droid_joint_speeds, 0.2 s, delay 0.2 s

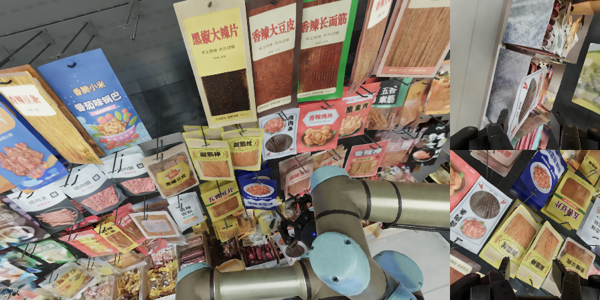R joints 157 -113 109 38 -218 -183, 190 -58 1220, 92 17 -35, -33 81 -48, 55. L joints -11 5 97 -188 -40 -22, 252 -179 381, 77 -10 -63, 64 23 73, 54. Camera -123 92 1800, 71 -5 -70, -24 -96 -17

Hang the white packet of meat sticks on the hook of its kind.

[0.00, 0.00, 0.00, 0.00, 0.00, 0.00, 0.38, -0.08, 0.42, -0.65, 0.66, 0.52, -0.01, 0.39]
